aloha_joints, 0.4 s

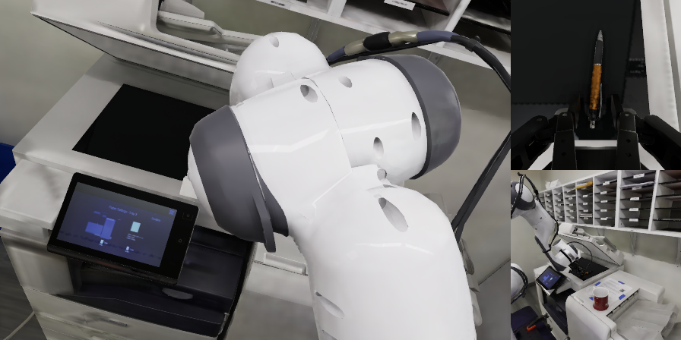R joints 56 35 -39 -124 -50 184 83, 610 238 29, 55 -5 -83, -8 -100 0, 40. Camera -75 240 727, 71 -9 -70, 9 -97 21
[0.984, 0.606, -0.683, -2.156, -0.875, 3.207, 1.447, 0.46]

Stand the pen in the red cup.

[1.033, 0.666, -0.718, -2.147, -0.860, 3.214, 1.521, 0.46]
